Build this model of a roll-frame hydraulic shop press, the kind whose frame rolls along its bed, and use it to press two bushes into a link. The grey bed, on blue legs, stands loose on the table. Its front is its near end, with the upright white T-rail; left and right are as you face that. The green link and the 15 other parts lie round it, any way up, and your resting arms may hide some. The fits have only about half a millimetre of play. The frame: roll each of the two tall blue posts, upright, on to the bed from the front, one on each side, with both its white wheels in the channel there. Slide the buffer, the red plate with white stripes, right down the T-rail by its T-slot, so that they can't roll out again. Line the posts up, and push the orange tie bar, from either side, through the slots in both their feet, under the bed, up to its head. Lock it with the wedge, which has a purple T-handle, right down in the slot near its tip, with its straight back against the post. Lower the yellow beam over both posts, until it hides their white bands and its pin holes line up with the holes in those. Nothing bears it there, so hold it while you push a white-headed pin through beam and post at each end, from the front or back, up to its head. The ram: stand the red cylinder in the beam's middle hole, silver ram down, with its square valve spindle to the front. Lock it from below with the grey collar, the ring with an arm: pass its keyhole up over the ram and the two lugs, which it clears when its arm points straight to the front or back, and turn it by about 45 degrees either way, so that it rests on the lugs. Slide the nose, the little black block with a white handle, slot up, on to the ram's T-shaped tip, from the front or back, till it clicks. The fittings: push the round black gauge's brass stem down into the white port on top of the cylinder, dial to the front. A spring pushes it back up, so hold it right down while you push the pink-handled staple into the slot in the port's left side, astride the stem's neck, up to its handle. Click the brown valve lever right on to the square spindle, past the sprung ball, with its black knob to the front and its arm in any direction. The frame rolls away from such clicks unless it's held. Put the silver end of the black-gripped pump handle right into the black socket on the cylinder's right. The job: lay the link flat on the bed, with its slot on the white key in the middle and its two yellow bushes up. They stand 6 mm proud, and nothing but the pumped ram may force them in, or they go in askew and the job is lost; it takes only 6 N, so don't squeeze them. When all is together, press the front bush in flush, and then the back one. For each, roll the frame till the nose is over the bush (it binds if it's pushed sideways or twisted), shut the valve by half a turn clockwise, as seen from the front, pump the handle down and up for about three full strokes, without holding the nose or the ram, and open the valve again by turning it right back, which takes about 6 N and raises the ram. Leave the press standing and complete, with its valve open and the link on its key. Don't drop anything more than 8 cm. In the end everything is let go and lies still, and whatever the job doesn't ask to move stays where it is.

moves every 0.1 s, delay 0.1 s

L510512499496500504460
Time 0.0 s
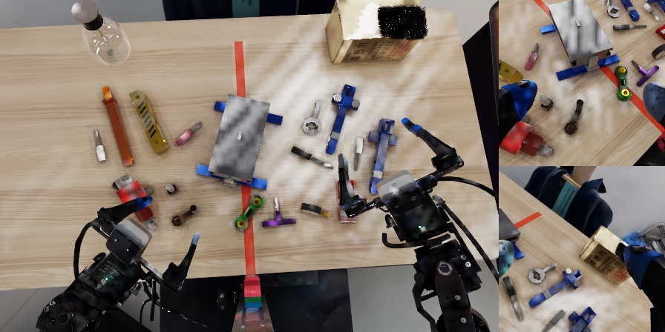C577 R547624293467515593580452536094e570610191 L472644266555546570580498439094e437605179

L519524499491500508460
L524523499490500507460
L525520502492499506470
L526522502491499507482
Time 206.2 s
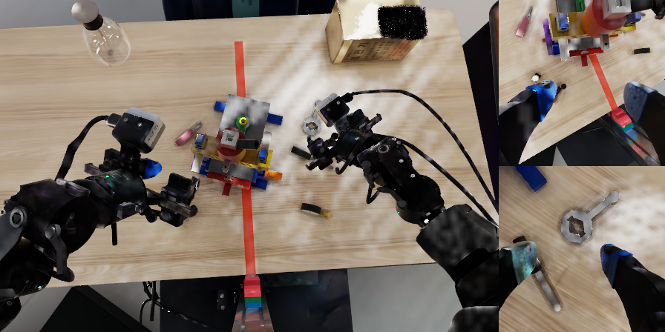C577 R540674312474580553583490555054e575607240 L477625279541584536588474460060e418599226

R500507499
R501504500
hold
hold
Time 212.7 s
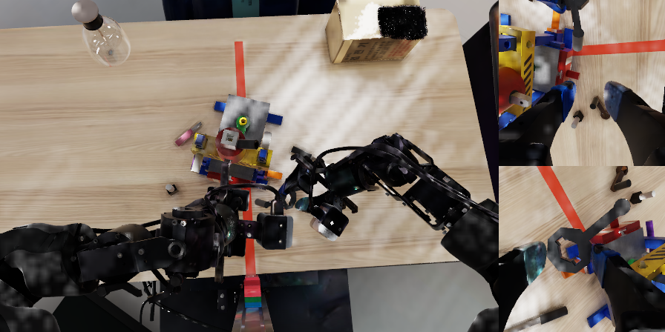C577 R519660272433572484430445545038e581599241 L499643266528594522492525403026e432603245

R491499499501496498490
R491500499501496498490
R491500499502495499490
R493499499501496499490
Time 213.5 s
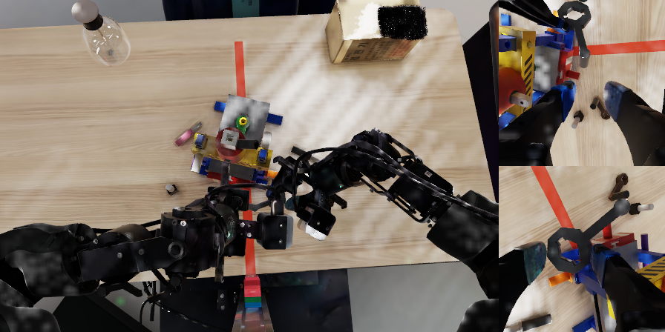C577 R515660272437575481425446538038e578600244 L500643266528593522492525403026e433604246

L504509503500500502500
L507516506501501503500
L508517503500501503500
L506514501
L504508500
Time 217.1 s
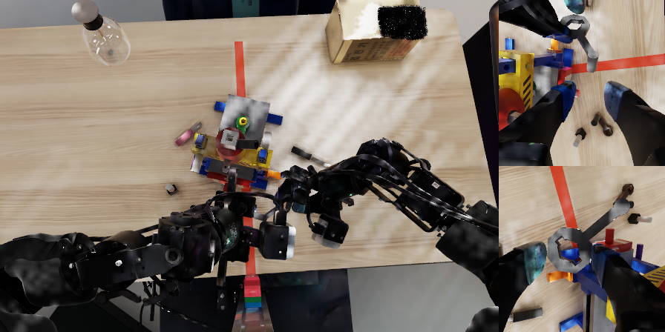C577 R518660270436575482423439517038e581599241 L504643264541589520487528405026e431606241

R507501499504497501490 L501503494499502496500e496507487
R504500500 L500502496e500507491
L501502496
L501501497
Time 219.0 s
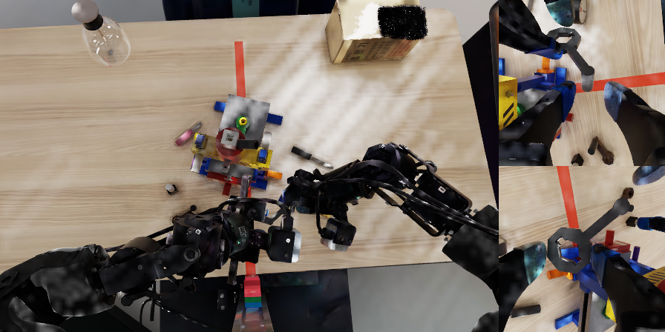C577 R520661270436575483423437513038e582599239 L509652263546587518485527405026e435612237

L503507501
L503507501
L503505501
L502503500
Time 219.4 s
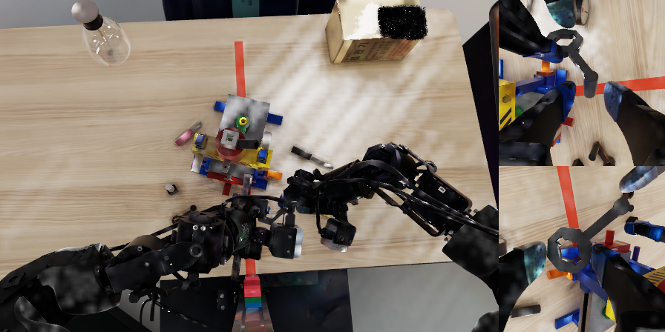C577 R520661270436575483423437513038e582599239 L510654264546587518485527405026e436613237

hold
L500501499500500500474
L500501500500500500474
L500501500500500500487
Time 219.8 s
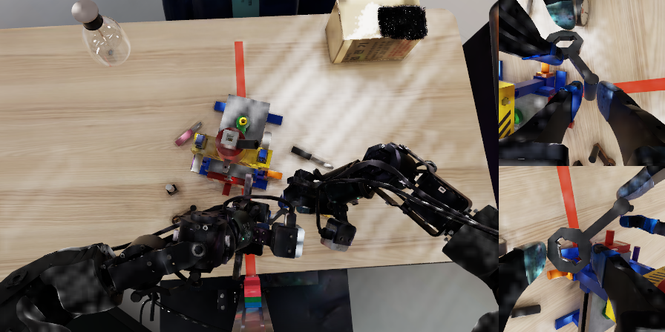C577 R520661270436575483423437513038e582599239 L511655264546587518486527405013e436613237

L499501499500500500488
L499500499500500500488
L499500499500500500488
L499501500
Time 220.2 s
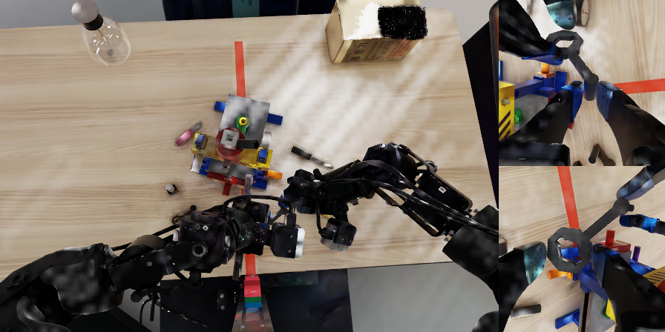C577 R520661270436575483423437513038e582599239 L511655264546587518486528405012e436613237

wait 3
R500500500500500500514
R500500500500500500513
R500500500500500500511
hold
hold
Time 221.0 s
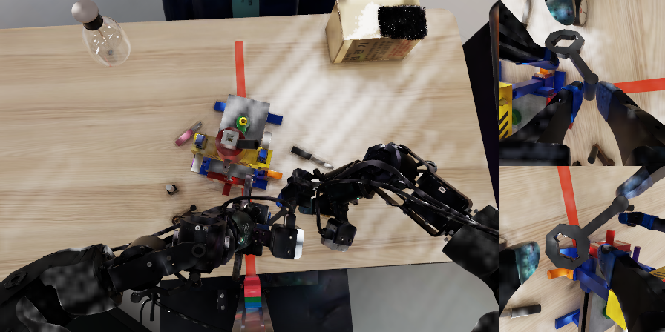C577 R520661270436575483423437513050e582598239 L511655264546587518485527405012e436613237

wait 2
R507492502
R514483503
R519478506
R520477507
R512485505 L488505504500494494490
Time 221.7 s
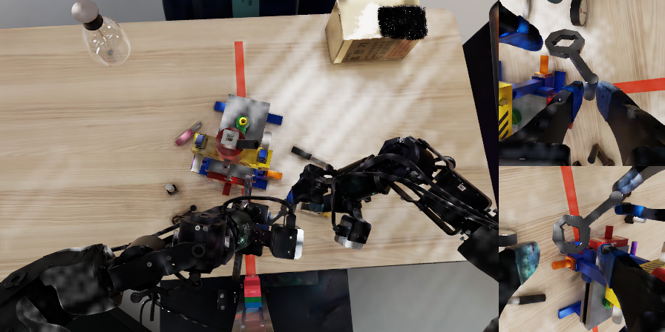C577 R525655270436575482423437514050e585596238 L511655264546587518485527405012e435613236

R505494503 L476510509500489488490
L466515504498486488490
L468515496498485488490
L474514489498486487490
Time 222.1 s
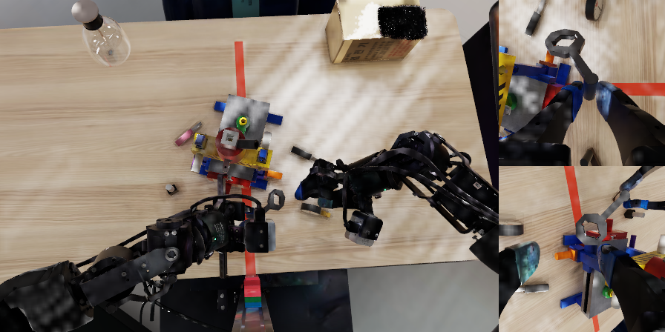C577 R528653272436575484423438514050e586594238 L504657266558577526503530405012e427609228

L478514485497487487490
L481513484497486487490
L483511485497486487490
L486511487497487487490
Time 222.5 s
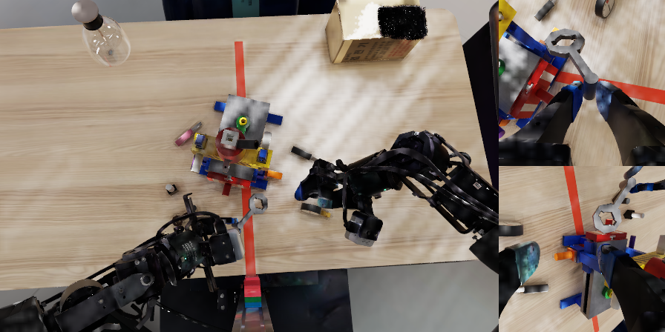C577 R527653272436575483423438513050e586594238 L497660262567563538528526408012e421605218

L488510491498487487490
L490510497498487487490
L491509501498487487490e505507484
L492508509498486486490e509511486
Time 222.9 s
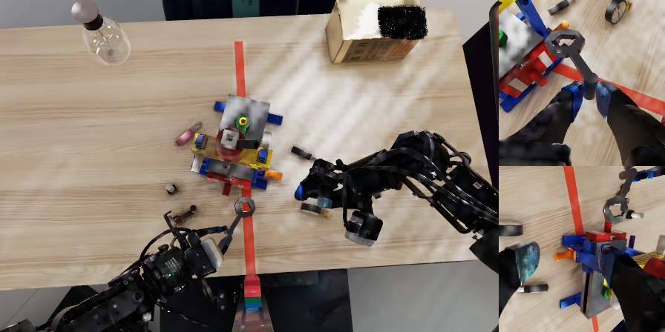C577 R527653272436575483423438513050e586594238 L493663260571550550548518414012e420605212

L494508513498486485490
L496508517498488487490
L498506518499490489490
L499503518500492491490
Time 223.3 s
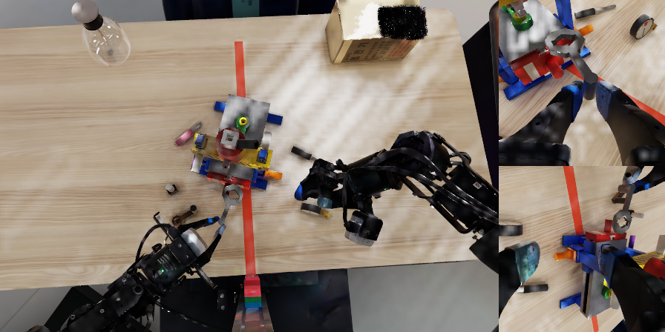C577 R527653272436575483423437513050e586594238 L490665266569537562564506424012e424609209

L499502513500494494490
L501500512500497496490
L502499510500498497490
L502498511
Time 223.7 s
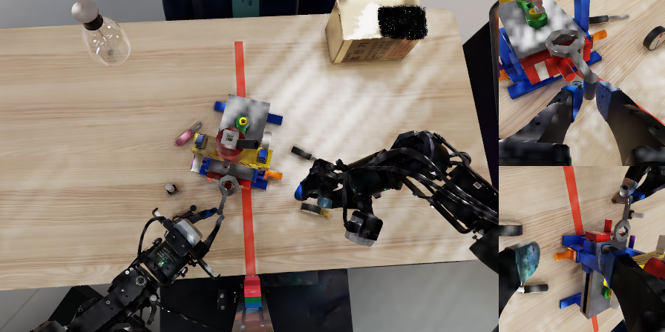C577 R527653272436575483423437513050e586594238 L489667270568533566569501428012e427612209

L503499508
L503499508
L503499509
L503499509
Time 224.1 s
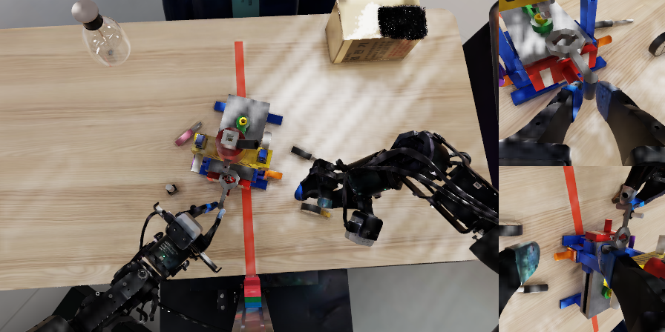C577 R527653272436575483423437513050e586594238 L490667273568532566570501429012e428613210

L503499506
L502499503
L501499502
L501499502
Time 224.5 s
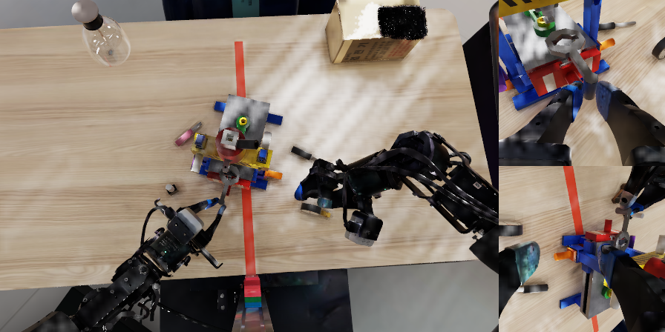C577 R527653272436575483423437513050e586594238 L490666275567531567570501429012e428614211

L501499502
L501499501
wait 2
L501500500500497499490
L501500499500495499490
L502500501500495499490
L503500502500497499490
L503500505
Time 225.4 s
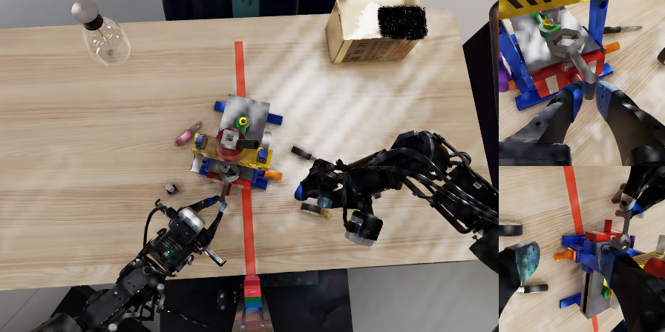C577 R527653272436575483423437513050e586594238 L490666275564530570574500433012e429614211

L502500506
L501501506
L501500507
L502500507
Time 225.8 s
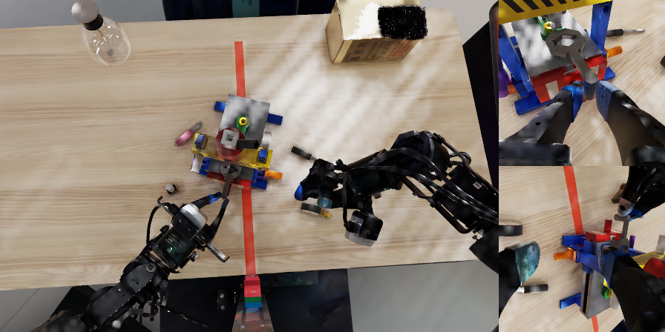C577 R527653272436575483423437513050e586594238 L491666277564530571575500433012e430615211

L502500506
L501500507
L501500507
L501500507
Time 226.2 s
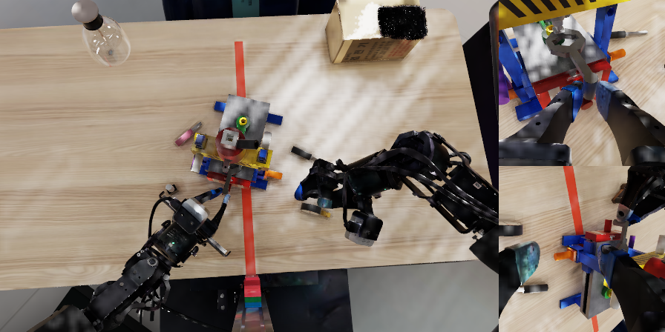C577 R527653272436575483423437513050e586594238 L492666280564530571574500433012e431616213

L502500506
L502500507
L501500506
L500500504
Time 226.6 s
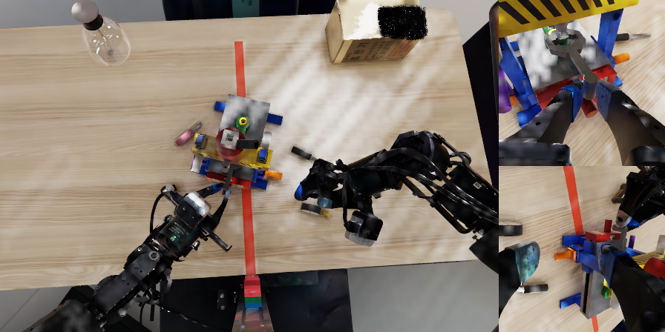C577 R527653272436575483423437513050e586594238 L492666282564530571575500433012e432617214

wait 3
L501500500
L501500499
L500499500
L498499501499500501490
L498498500
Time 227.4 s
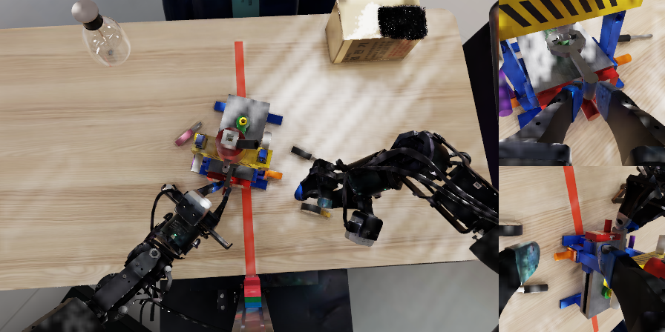C577 R527653272436575483423437513050e586594238 L493667283563531571575499433012e432617214

L497496500
L498495499
L497495499
L498493500
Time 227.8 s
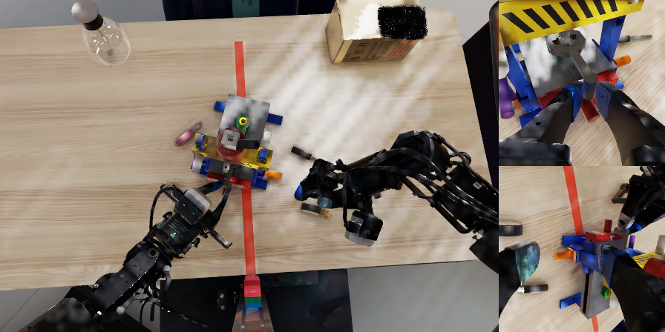C577 R527653272436575483423437513050e586594238 L492665283563532571574500433012e431616214

L498493500
L498492499
L498493499
L498494499
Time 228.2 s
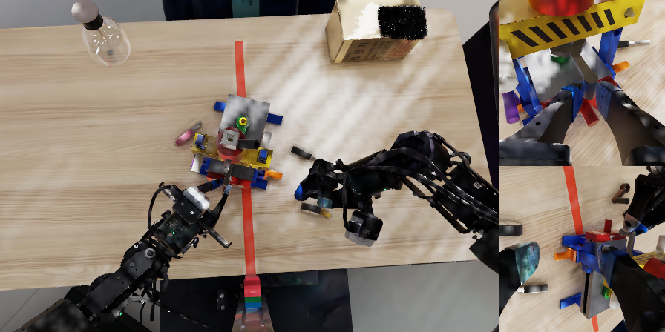C577 R527653272436575483423437513050e586594238 L492662283563531571574500433012e430615214

L498494500
L499492500
L499495500
L498497500
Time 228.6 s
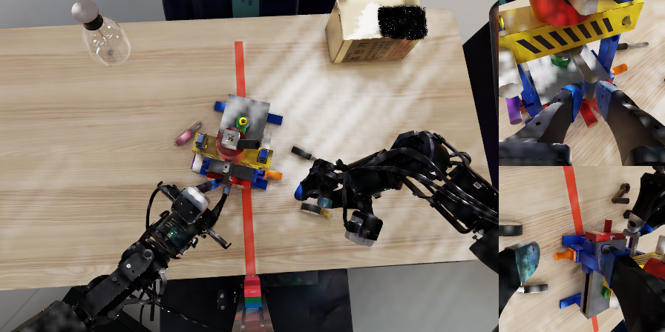C577 R527653272436575483423437513050e586594238 L492660283563532571574500433012e429614214

hold
hold
hold
hold
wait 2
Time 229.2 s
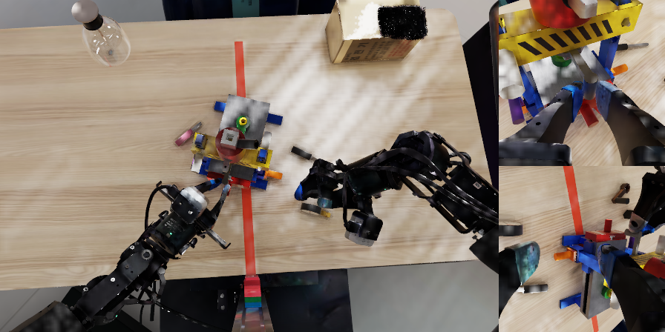C577 R527653272436575483423437513050e586594238 L492660283563532571575500433012e429614213

hold
L502499500500496500490
L505499499500492500490
L508499499500491500490
L508499499500491499490
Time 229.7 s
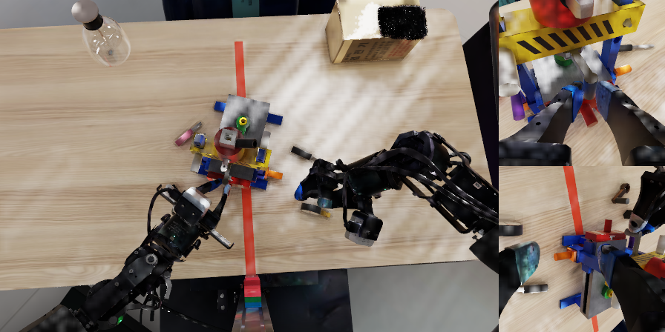C577 R527653272436575483423437513050e586594238 L492660283558532575579501439011e430615212

L508499499500491499490
L507499499500491499490
L507499499500491499490
L508499499500491500490
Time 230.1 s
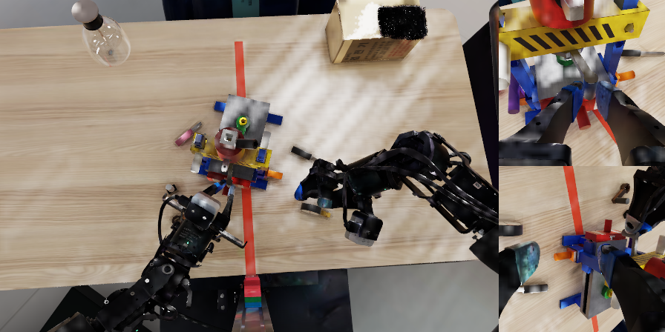C577 R527653272436575483423437513050e586594238 L494660282546532583587501451011e434618209

L508499499500490500490
L509500498500491499490
L508500498500491499490
L508501499500491500490
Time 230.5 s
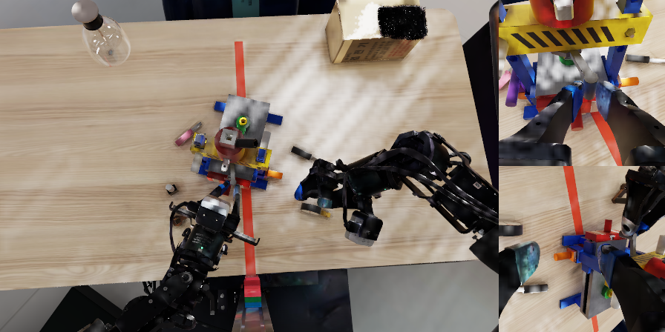C577 R527653272436575483423437513050e586594238 L496660282536532588592501462011e439620207

L508501500500491500490e523509486
L508501500500491499490e525508484
L506501500499490498490
L507501499499491499490
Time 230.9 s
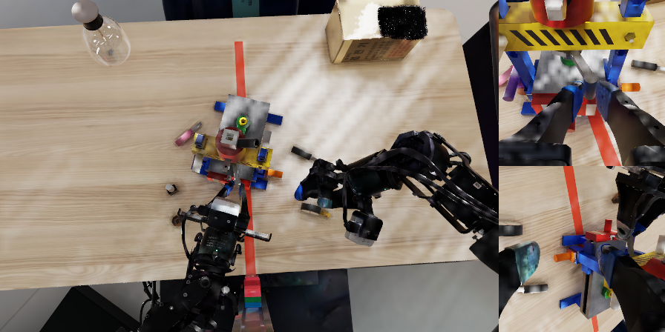C577 R527653272436575483423437513050e586594238 L498660283524532592597501474011e446623204

L505501499499495500490e518503490
L504500499e512501492
L502501499
L503501499
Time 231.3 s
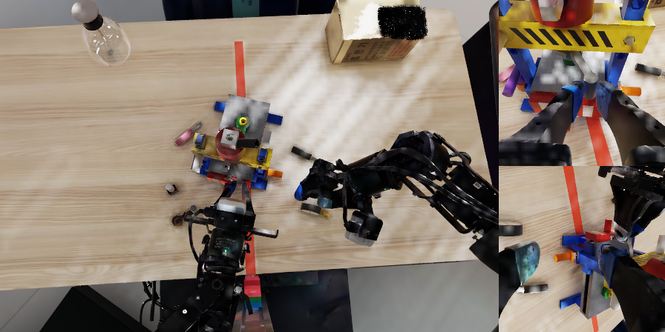C577 R527653272436575483423437513050e586594238 L498660283518532593598501480011e452624201

L503501499
L502501499
hold
hold
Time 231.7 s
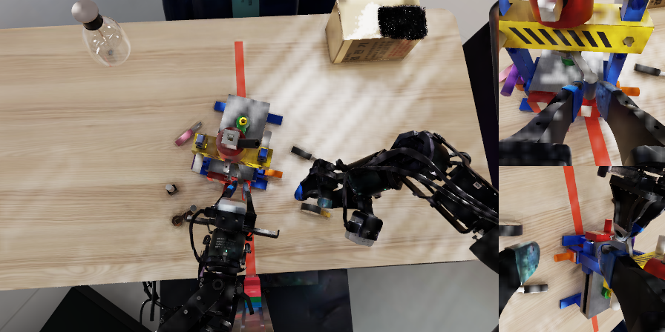C577 R527653272436575483423437513050e586594238 L499660283518532593598501480011e452624201

L501500500500500500514
hold
hold
L500501500500500500491
L500500500500500500490
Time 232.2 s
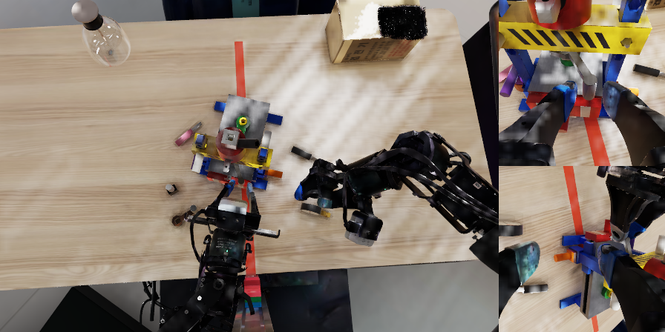C577 R527653272436575483423437513050e586594238 L499660283518532593598501480022e452624201

L500500500500500500494
hold
hold
hold
L503499501500505499500
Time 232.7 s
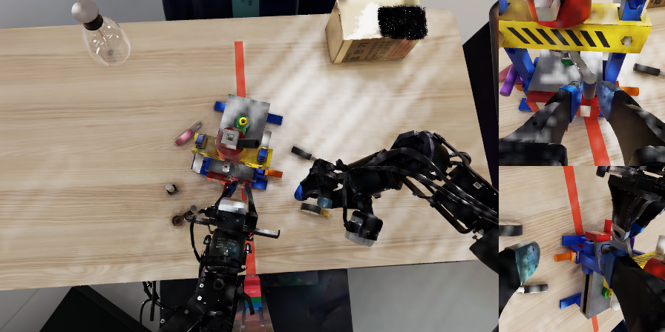C577 R527653272436575483423437513050e586594238 L499660283518532593598501480015e452624201

L506499503500510499500
L502499503500509501500
L502500504501510501500
L505501503500513501500e492498505
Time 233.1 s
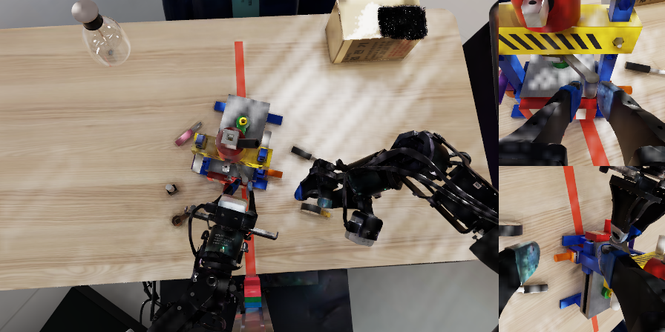C577 R527653272436575483423437513050e586594238 L501660283530532590595499468015e449624203

L503501503500510501500e495499503
L498501502
L498501501
hold
